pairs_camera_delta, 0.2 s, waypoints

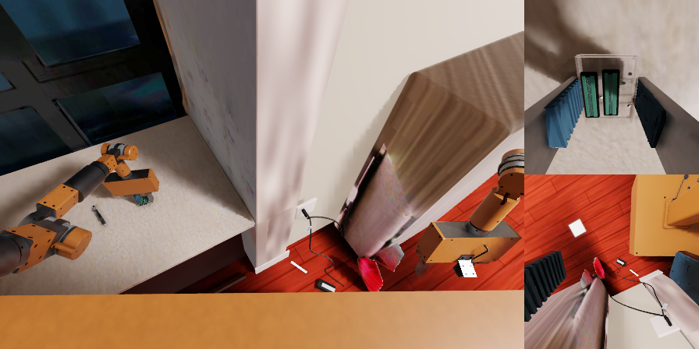R 433 234 608, 0 77 64, -100 1 -1, 88. L -468 98 995, 1 59 80, 99 -12 8, 41. Base. Camera 885, -1 -59 -81

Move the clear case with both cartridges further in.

R: position x=+0 y=+0 z=+0 rotation rx=+0.1 ry=+0.0 rz=+0.0 | L: position x=-24 y=+0 z=+3 grip=-3 | base forward=+0 left=+0 turn_left=+0.0
